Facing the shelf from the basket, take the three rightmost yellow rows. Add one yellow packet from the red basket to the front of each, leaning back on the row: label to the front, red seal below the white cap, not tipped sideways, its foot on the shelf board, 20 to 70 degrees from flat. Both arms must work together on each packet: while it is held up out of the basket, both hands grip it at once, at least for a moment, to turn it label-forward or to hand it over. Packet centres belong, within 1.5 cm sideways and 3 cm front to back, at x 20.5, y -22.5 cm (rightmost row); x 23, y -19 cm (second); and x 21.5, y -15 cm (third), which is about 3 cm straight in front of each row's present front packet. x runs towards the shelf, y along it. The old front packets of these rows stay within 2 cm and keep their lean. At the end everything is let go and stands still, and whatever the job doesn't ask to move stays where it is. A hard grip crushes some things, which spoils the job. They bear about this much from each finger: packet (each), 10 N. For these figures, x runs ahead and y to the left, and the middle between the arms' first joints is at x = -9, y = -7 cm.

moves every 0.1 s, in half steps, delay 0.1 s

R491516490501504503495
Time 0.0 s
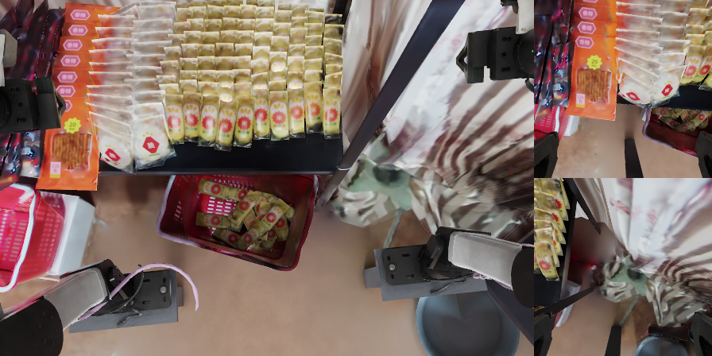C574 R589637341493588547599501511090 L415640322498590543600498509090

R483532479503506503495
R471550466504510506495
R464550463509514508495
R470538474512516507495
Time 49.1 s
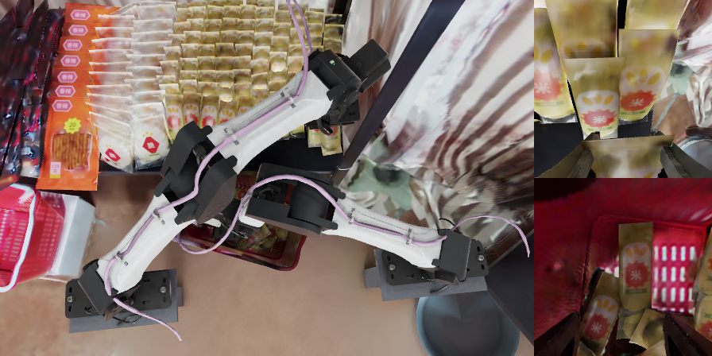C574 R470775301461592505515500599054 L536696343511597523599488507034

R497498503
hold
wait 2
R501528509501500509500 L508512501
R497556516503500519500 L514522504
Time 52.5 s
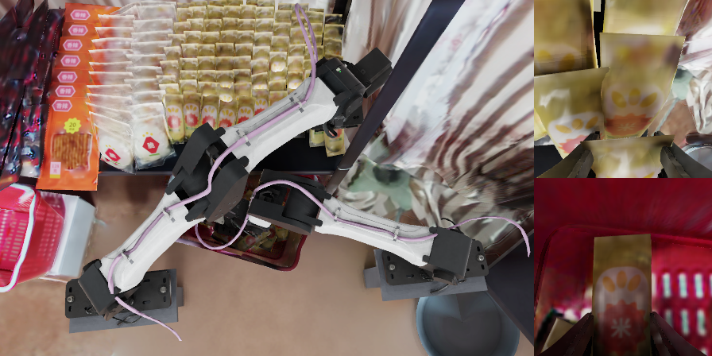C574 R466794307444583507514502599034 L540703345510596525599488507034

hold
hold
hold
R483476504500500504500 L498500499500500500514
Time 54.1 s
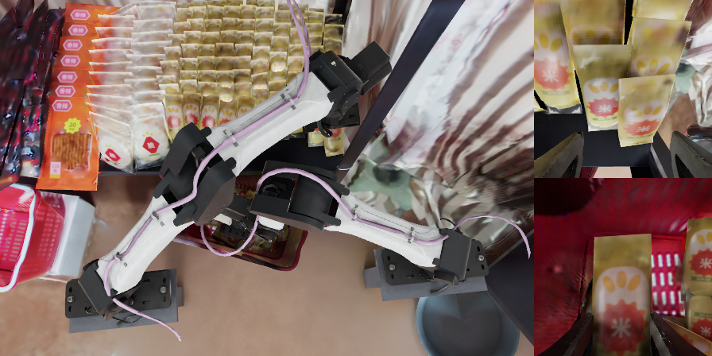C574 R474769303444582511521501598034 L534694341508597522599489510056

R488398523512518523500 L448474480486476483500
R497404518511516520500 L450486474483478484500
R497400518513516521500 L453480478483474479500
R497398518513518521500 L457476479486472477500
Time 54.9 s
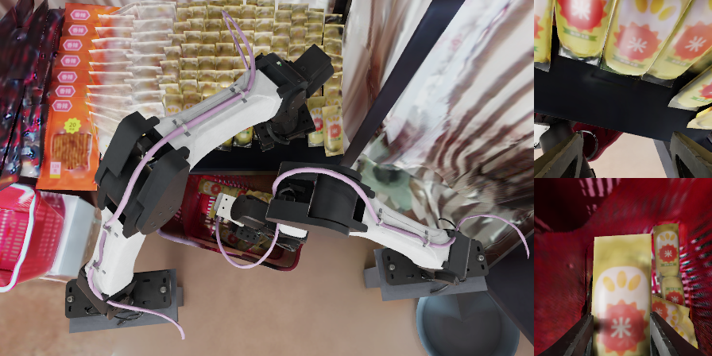C574 R482752302441578523533497594034 L512697331508600504593491536057

R505402518513518521500 L455482472485472480500
R506400516513520521500 L456480470485470478500
R508410517512518518500 L464478473487474479500
R508404517513520521500 L461480468487472479500
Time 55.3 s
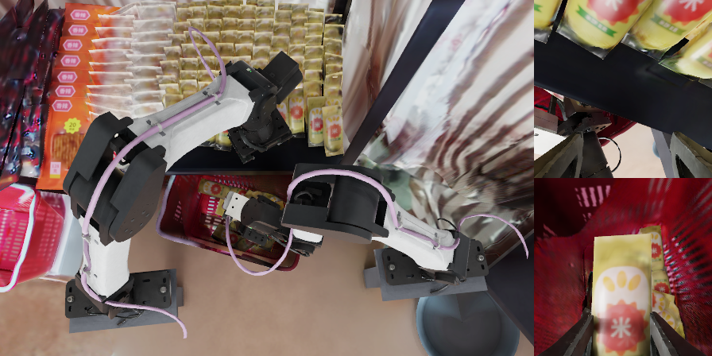C574 R487742301440575529539495592034 L501700325510599496586493550057

R512400518513520521500 L463484464485470478500
R513412516512518518500 L469486467487474479500
R511408516512520518500 L475488461488470482500
R513414516513520516500 L489492460491470481500
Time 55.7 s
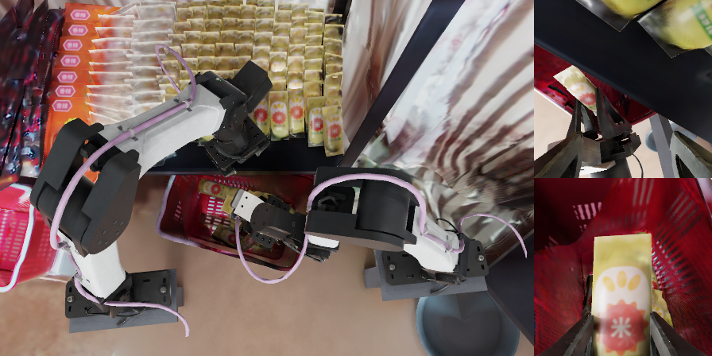C574 R491733300440572534544494590034 L492701319514598489579495561057

R518418514511518516500 L491494455490472483500
R515428515510518513500 L501494463495474482500
R515440515509516510500 L509492473496476483500
R513450514508514508500 L513492480498478484500
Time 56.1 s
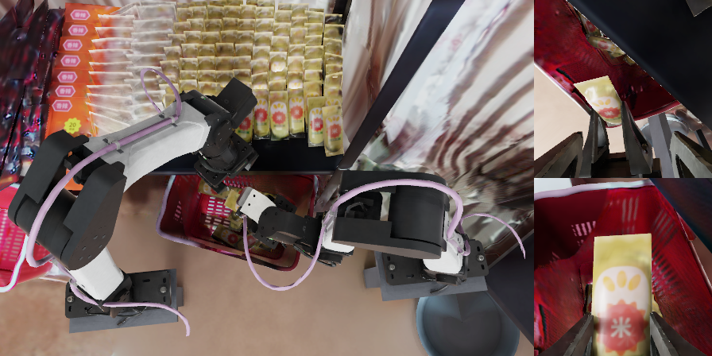C574 R494723300438567541550494586034 L488704311519597485570497572057

R513456514508512508500 L516488483500482485500
R512460514506512507500 L517488486499486487500
R508462512506510507500 L516486487501488487500
R506462511506510507500 L516486487501490487500
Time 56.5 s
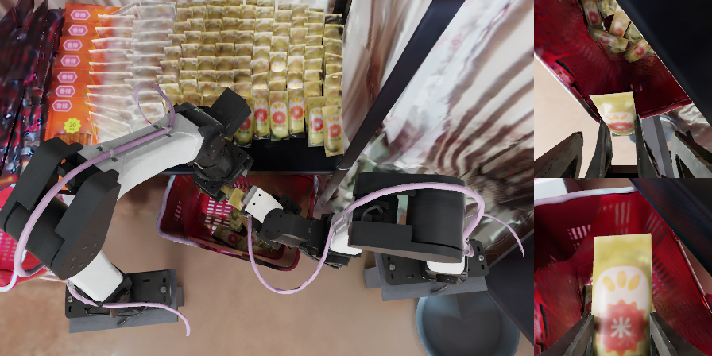C574 R496720300439566544553493585034 L487706308522597486563497578057

R505462513508510508500 L516486483499492487500
R507462514508510508500 L515486485498492488500
R505466513506508507500 L517484490500494489500
R501470513506508507500 L517482492500496489500
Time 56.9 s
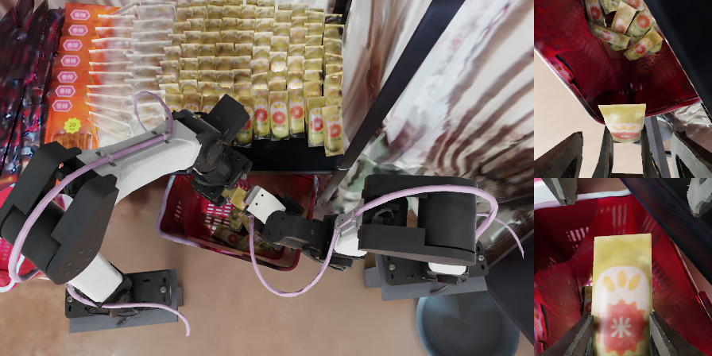C574 R497718300439565545555493583034 L487707306523596486559498580057

R499472513506506507500 L515480496500498489500
R499474513506506507500 L515480496500500489500
R499474513506506507500 L514480497502500490500
R496474514506506507500 L514480497502500490500
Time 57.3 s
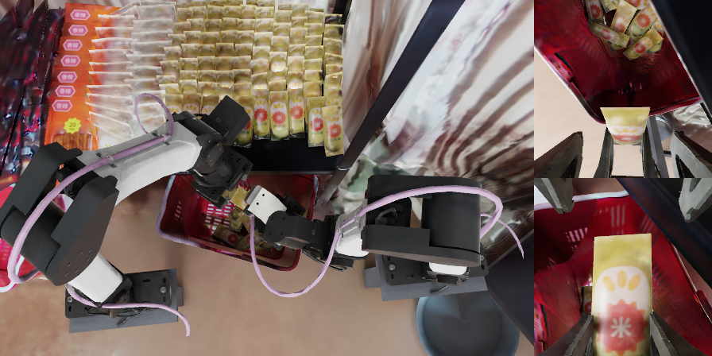C574 R498717300439565546555493583034 L487707306524596486558497581057

R497478512504504506500 L512482497501500492500
R499486508 L508490497
R499494506 L503498497
R500498504
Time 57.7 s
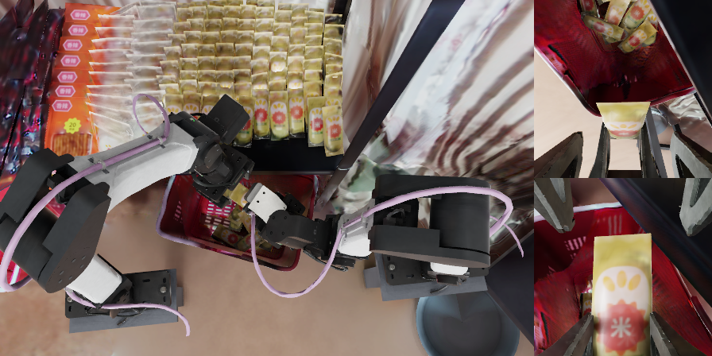C574 R497714301438563548557493582034 L489705306528595487558494581057

hold
hold
L506520496
L509536493498500499500
L512546492
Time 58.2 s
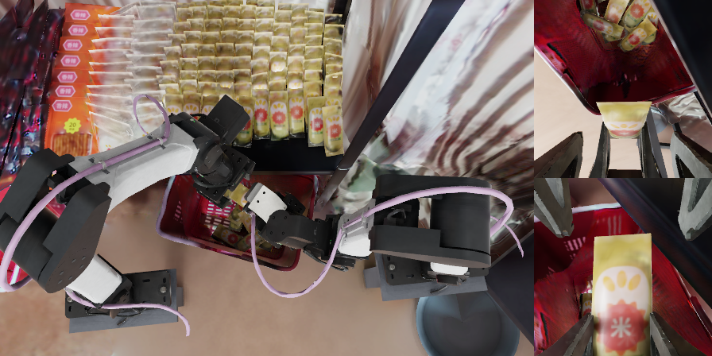C574 R497714301438562548557493582034 L489705305528595487558494581057

L511542496496500498500
L511538500
L511534500
L509534499
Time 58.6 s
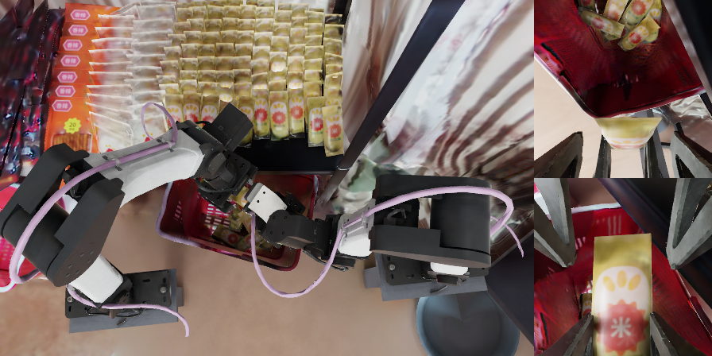C574 R497714301438562548557493582034 L491710304529595487558493581057

L506534496
L503528497
L503528497
L503528497
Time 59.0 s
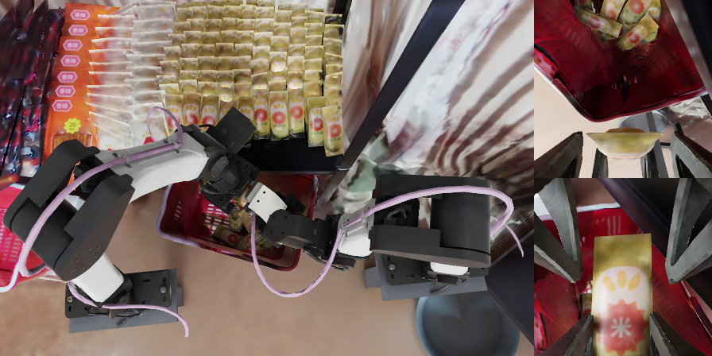C574 R497714301438562548557493582034 L492713304530594487558493581057

L502528494
L500526496497500503495
L500522496497500503495
L497518497497500503495
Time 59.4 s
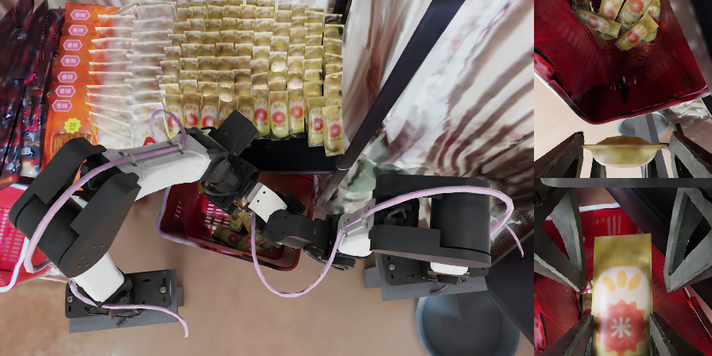C574 R497714301438562548557493582034 L493715304530594487558492581054

L497518497497500503495
L495516496497500503495
L495516496497500503495
L495514496
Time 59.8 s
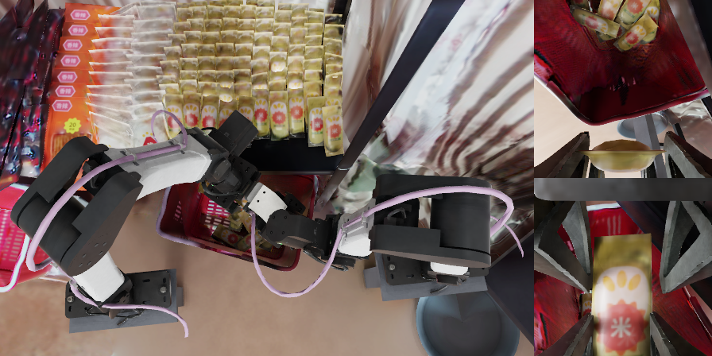C574 R497714301438562548557493582034 L493715304531594487558492581048

L497508497
hold
hold
hold
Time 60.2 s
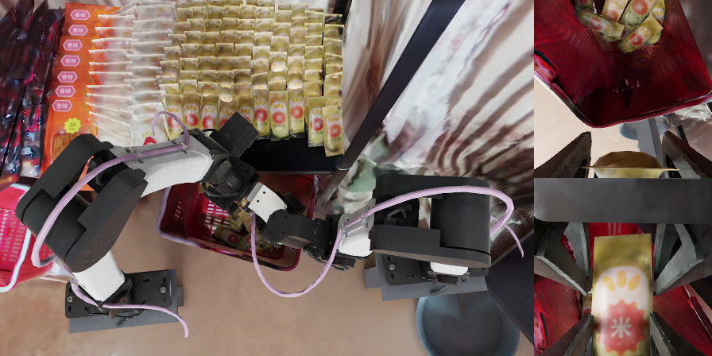C574 R497714301438562548557493582034 L493717303529595486558494581046

L500500500499500502495
L500500500499500502495
L500500500499500502495
L502498501500500500495
L502498501500500500495
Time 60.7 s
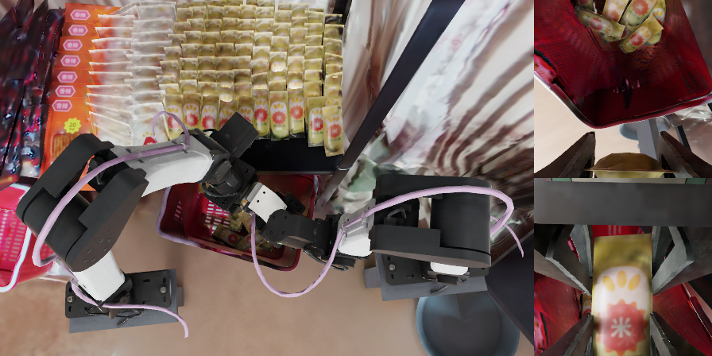C574 R497714301438562548557493582034 L493717303529595486558494581040

L502498501500500500495
L502498501500500500495
L501498503500500500495
L501498503500500500495
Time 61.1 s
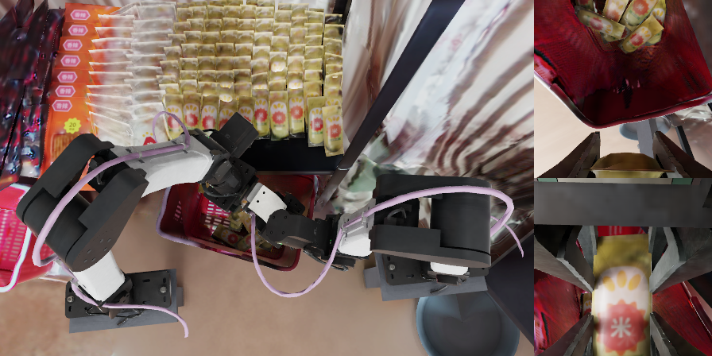C574 R497714301438563548556493582034 L493717303529595486558494581034

L501498503500500500495
L501498503500500500495
L501498503500500500509
hold
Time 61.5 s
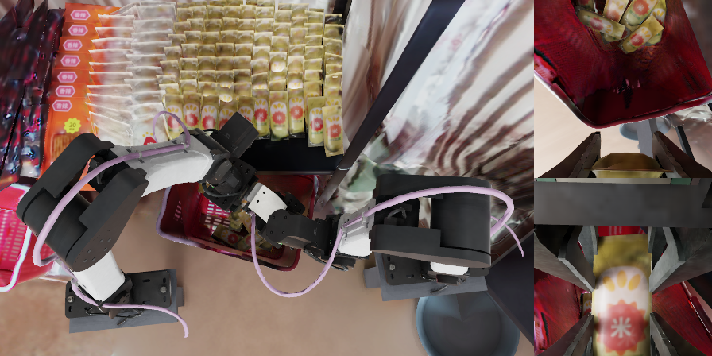C574 R497714301438562548557493582034 L493717303529595486558494581033

hold
hold
R500500500501500498521
R500500500501500498521
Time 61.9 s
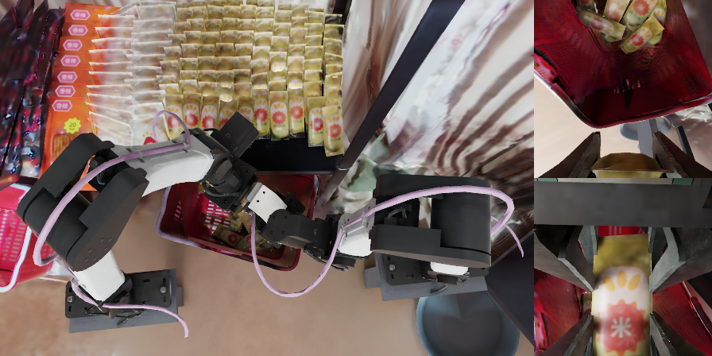C574 R497714301438562548557493582038 L493717303529595485558495581033

R500500500501500498512
hold
hold
hold
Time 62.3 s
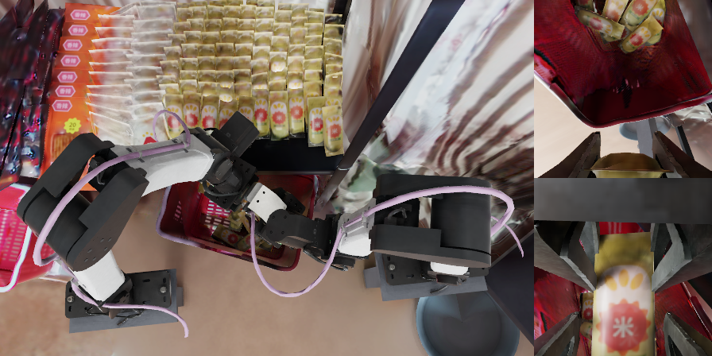C574 R497714301439563548557493582054 L493717304529595486558495581033

R507494494 L496498500
R513488490 L493496501
R525478482 L486490507
R540476472 L480482511
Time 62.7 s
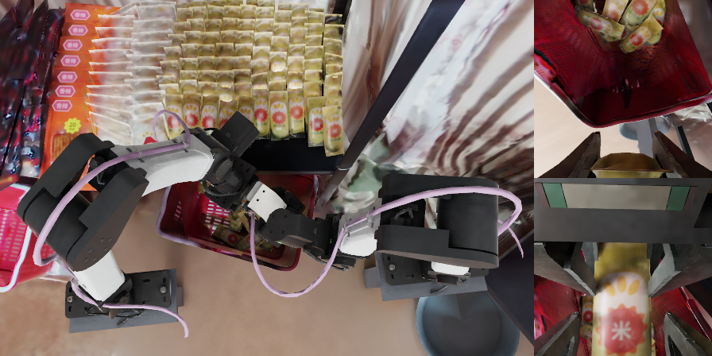C574 R497712301438561549557493582054 L493717304529595485558495581033

R546500463 L487468529506510502500
R545522461498502495500 L499454548511522505500
R545546456496504494500 L522446564518536508500
R547552453496504494500 L528454566520544515500
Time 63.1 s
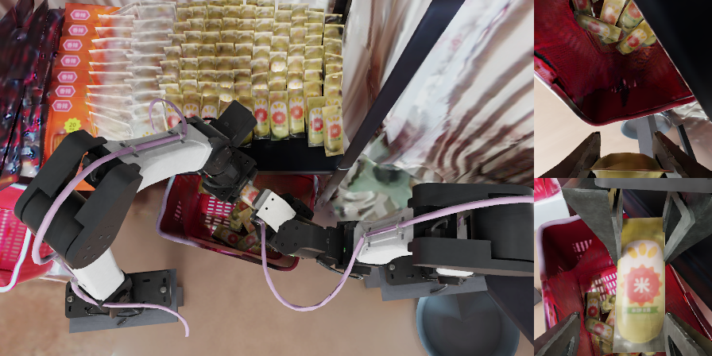C574 R500708297436560548556493583054 L492714307528595485560495580033

R536542468497504497500 L510480537513534516500
R523526486497506501500 L510488528510536522500
R513512501498508504500 L512486527511542524500
R508510501499506502500 L531478548516548524500
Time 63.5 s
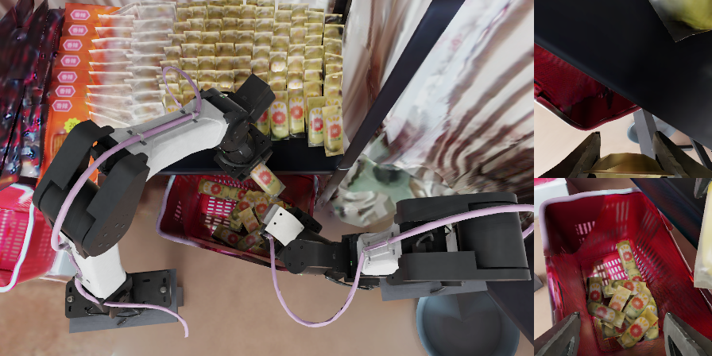C574 R505713291438562548556492583054 L499706318523597490574490567034

R512514498 L538470558521552522500
R512516497 L533470555520552524500
R512514498 L528474551519552528500
R509508499 L526476550518554529500
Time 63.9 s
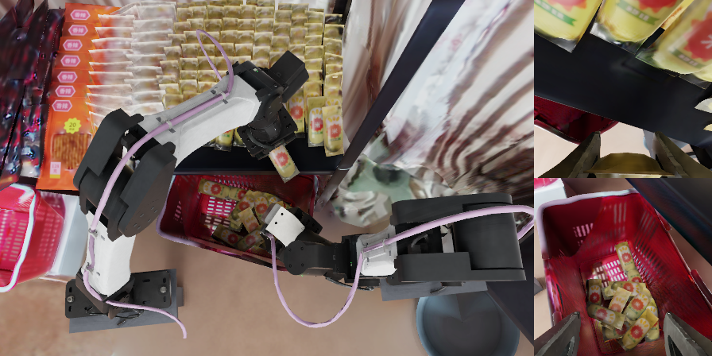C574 R505713291438562549557492582054 L509701328515599496588488547033

R503502499 L525476552518554529500
L524476550518552529500
L518478545516548529500
L506484531513540525500
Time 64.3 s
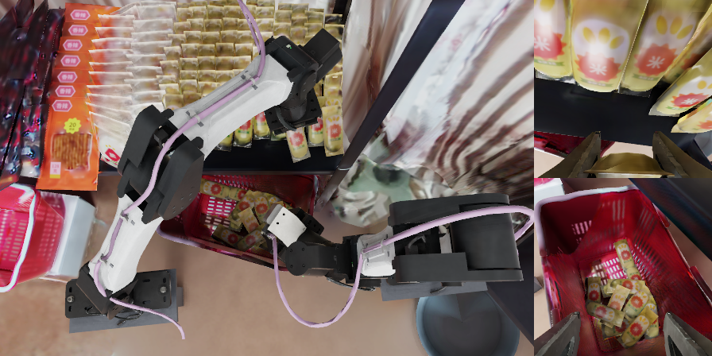C574 R506714291439562549558492581054 L518696339508600504597491523033

L496508515508528523500
L487528505503516519500
L488532502502510516500
L494532504502506512500
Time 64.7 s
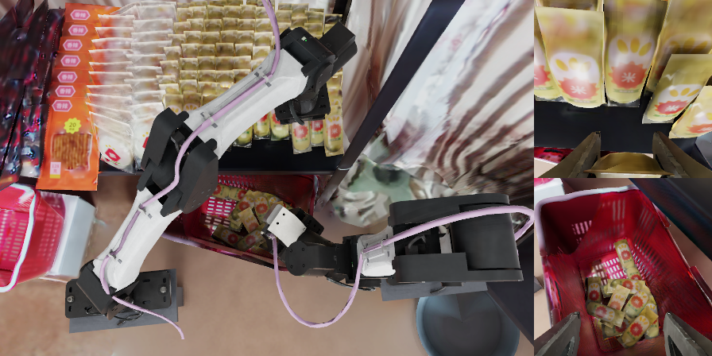C574 R506714291439562549557492581054 L520696341502600507599497511033

L498526506503506508500
L501524509504506506500
L504522511507504505500
L504520511507504505500
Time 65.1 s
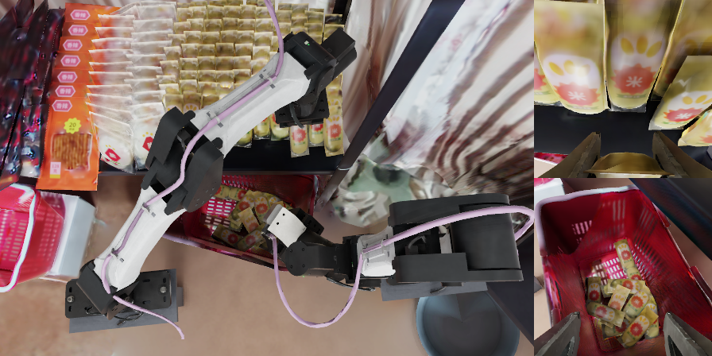C574 R506714291439562549557492581054 L520699341500600505599500511033

L503520512507504503500
L501520513507504503500
L498518514506504502500
L495520511505504504500
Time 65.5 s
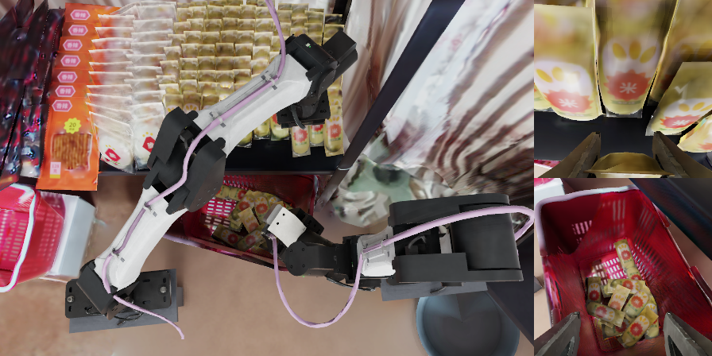C574 R506714291439562549557492581054 L521701342500600506599499510033

L493518510504504506500
L494518508504502506500
L492518508504502506500
L492516508504502506500
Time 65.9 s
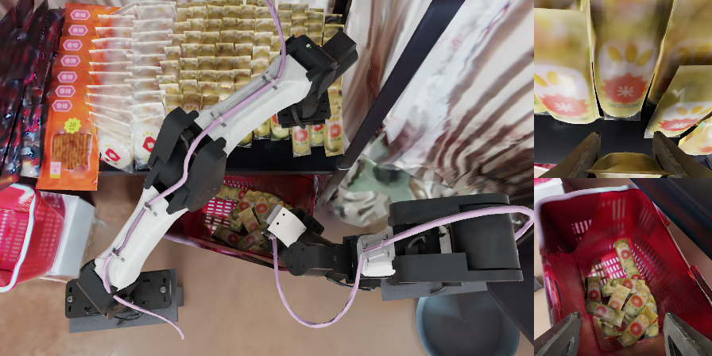C574 R506714291439562549557492581054 L521701342501600506600499510033

L492514508504502506500
L492512508502502505500
L494512504
L497506503
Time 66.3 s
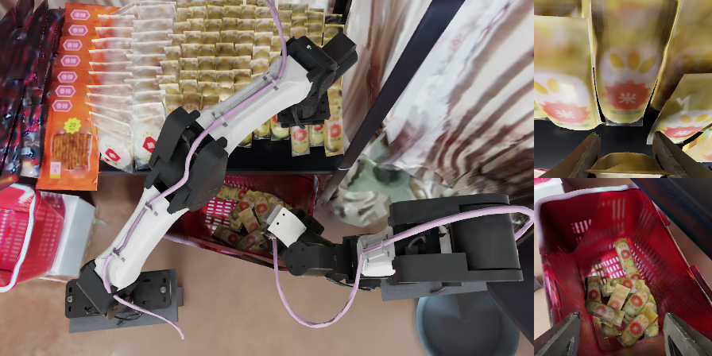C574 R506714291439562549557492581054 L521703343499600508600500509033

hold
hold
hold
hold
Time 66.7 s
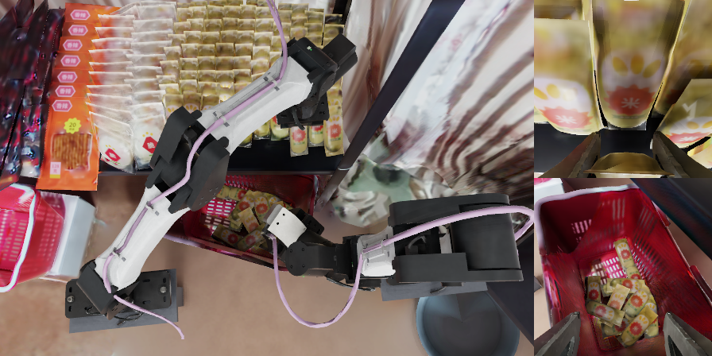C574 R506714291439562549557492581054 L520703343498600508600501509033

L500498500500500500514
L500498500500500500508
hold
hold
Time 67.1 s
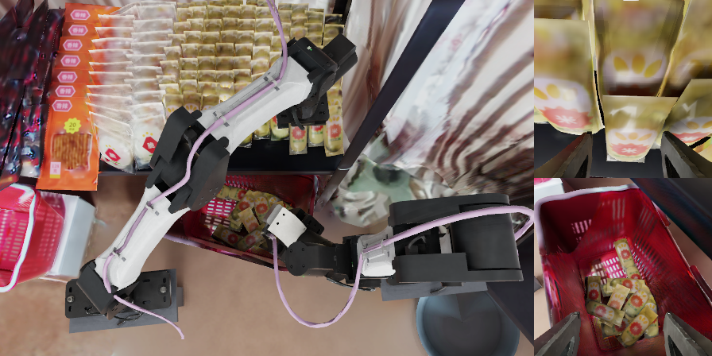C574 R506714291439562549557492581054 L520703343498600508600501508043

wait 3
L502472501504500495500
L504444502508500492500
L499418497508500492500
L494392493508500492500
L500372485516500494500
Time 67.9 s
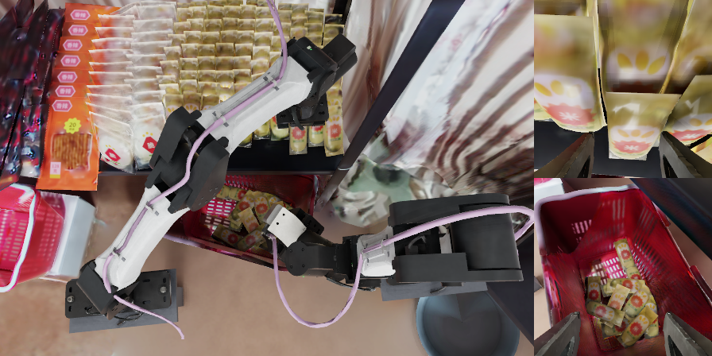C574 R506714291439562549557492581054 L520702342497600507600502508042

L506366476522498494500
L509380465524498500500
L511400459525496502500
L505432474518494503500
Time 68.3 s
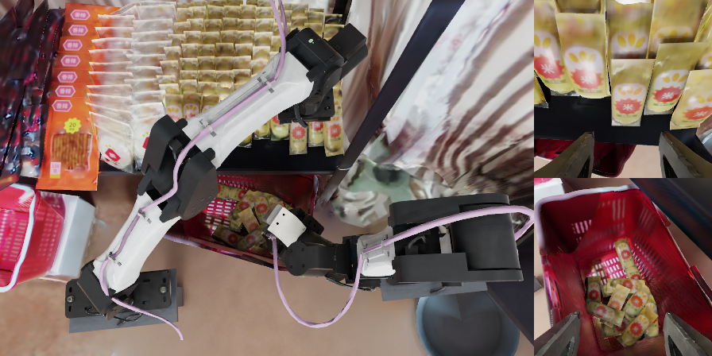C574 R506714291439562549557492581054 L521688339498599515600501507042

L496452489513492501500
L489464500507492499500
L491464507509492495500
L495466507507494494500
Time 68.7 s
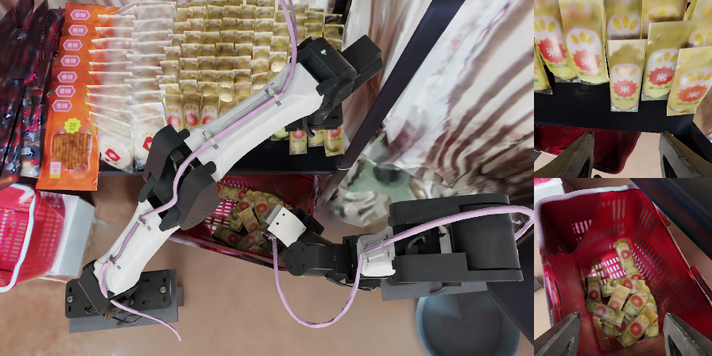C574 R506714291439562549557492581054 L522685336495598519600504506042

L495466507507494494500
L496468505505494493500
L496472505505496493500
L497482503
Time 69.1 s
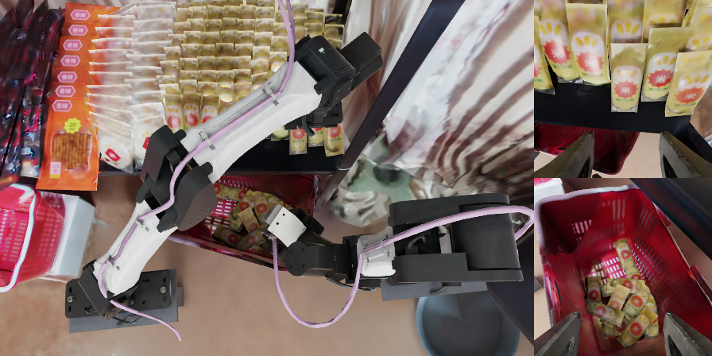C574 R506714291439562549557492581054 L522682336496598521600502508042

L497496501
L501510498
L501516498
L503514499
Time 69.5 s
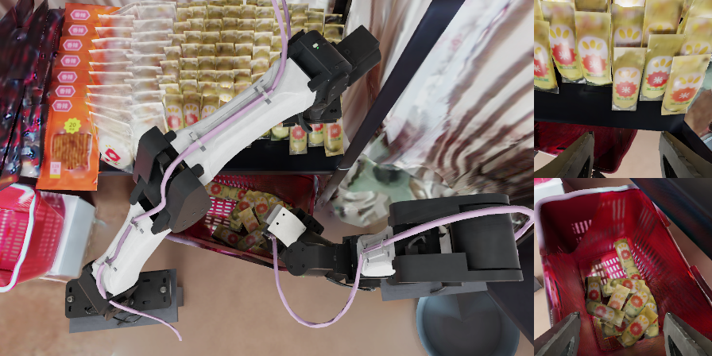C574 R506714291439562549557492581054 L521679336497597522600501509042

L503512499
L503510499
L503510499
L503510499
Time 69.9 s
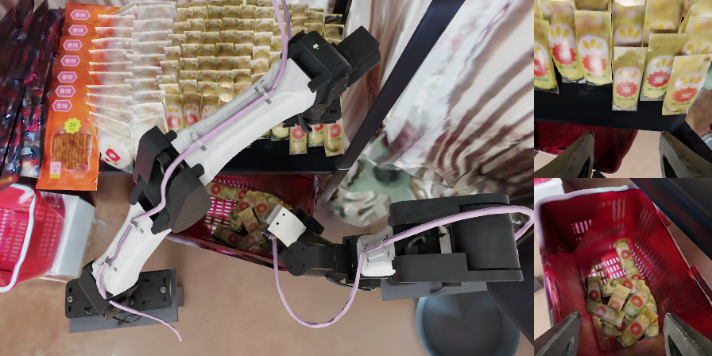C574 R506714291439562549557492581054 L521679336497597522600501509042

L503508499
L503508499
L503508499
L503508499
L503508499
L503504499
hold
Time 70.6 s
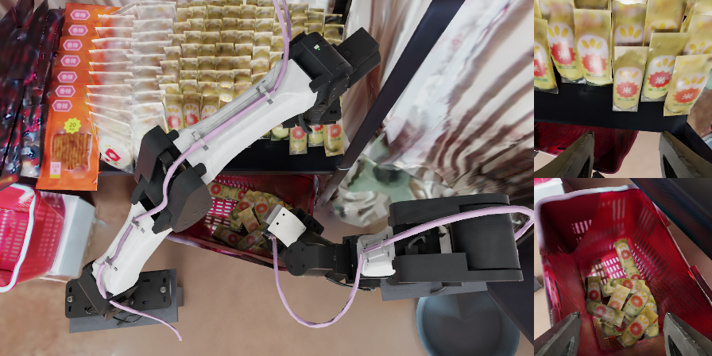C574 R506714291439562549557492581054 L521680336496598521600502509042

hold
L502496501
L502496501
L502496501
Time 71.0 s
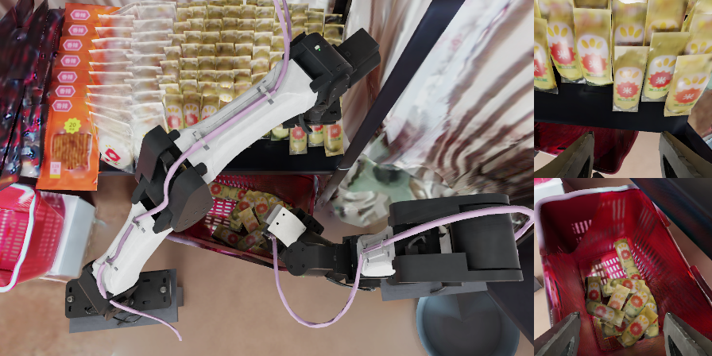C574 R506714291439562549557492581054 L521681336496598521600502509042

hold
hold
hold
hold
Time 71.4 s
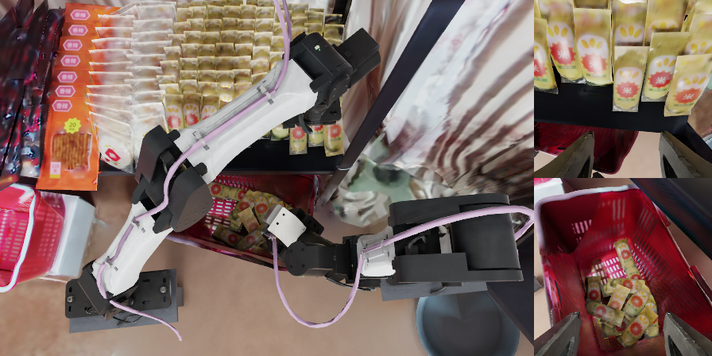C574 R506714291439562549557492581054 L521681336496598521600502509042

done
